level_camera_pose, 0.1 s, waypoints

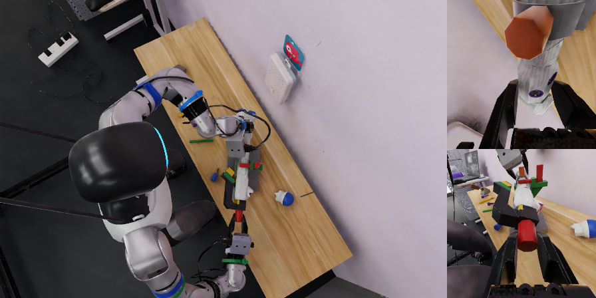R 45 970 64, 8 19 98, 99 9 -10, 22. L 67 945 337, 37 88 30, -93 36 10, 40. Camera 1067, 0 96 27, 100 0 0
R511742266508519598599509490022 L517736334537588530407536510040

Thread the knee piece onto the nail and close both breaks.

R511742266507516598599507492000 L517736333537588529407536511053
